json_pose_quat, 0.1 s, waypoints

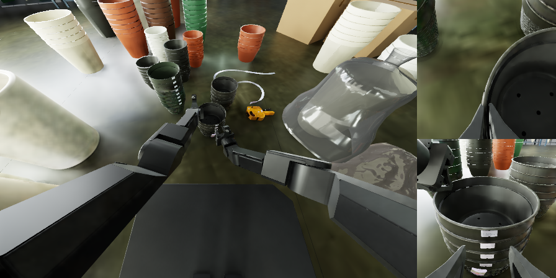R 623 -33 187, 92 34 -18, 34 -94 0, 44. L 758 114 185, 71 1 -71, 2 -100 1, 5. Base. Camera 218 24 768, 50 1 -86, 1 -100 -1
{"right": {"position": [0.623, -0.033, 0.187], "rotation": [0.113, -0.757, -0.133, -0.630], "gripper": 0.044}, "left": {"position": [0.758, 0.114, 0.185], "rotation": [0.002, -0.924, -0.012, -0.383], "gripper": 0.005}, "base": [0.000, 0.000, 0.000]}

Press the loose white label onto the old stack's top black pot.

{"right": {"position": [0.623, -0.034, 0.187], "rotation": [0.113, -0.756, -0.127, -0.633], "gripper": 0.046}, "left": {"position": [0.758, 0.114, 0.184], "rotation": [-0.003, -0.924, -0.012, -0.382], "gripper": 0.000}, "base": [0.000, 0.000, 0.001]}
